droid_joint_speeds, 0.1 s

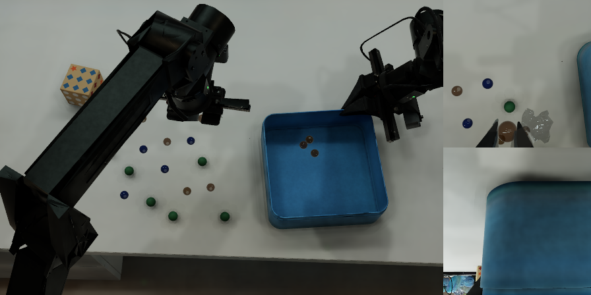R joints -1 137 118 -73 -41 84, 458 -193 56, -5 66 -75, -100 -7 1, 3. L joints -31 134 133 -80 0 -21, 416 55 110, 11 -9 -99, -18 -98 7, 13. Camera 26 0 872, 40 3 -91, 2 -100 -2

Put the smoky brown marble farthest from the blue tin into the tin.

[0.00, 0.00, 0.00, 0.00, 0.00, 0.00, 1.00, -0.26, 0.18, 0.33, -0.02, -0.06, -0.21, 1.00]
